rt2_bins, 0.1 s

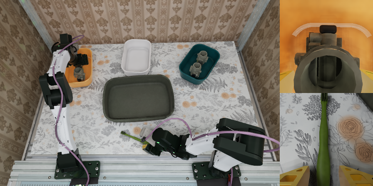R 122 -5 13, 28 66 -70, 92 -39 0, 35. L 587 392 40, 42 6 -91, 15 -99 1, 79. Camera -154 -19 956, 50 4 -86, 1 -100 -5

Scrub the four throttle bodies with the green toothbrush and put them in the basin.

0 128 128 127 128 128 128 163 129 128 128 129 127 129 42
